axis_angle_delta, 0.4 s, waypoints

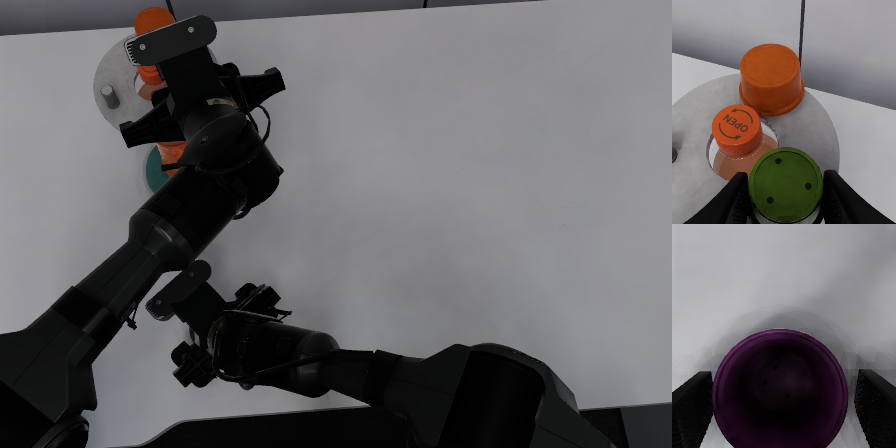R 268 127 27, 32 25 -91, 64 -77 1, 74. L 474 117 252, 74 25 -63, 33 -95 0, 38. Camera 31 2 947, 37 -3 -93, -8 -100 0

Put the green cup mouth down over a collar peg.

right position: 0.1 0.4 0.2; rotation: 1.00 0.04 -0.03 1.5; gripper: 7.1
left position: -0.2 -0.2 -0.4; rotation: 0.52 0.70 -0.49 0.8; gripper: 2.6
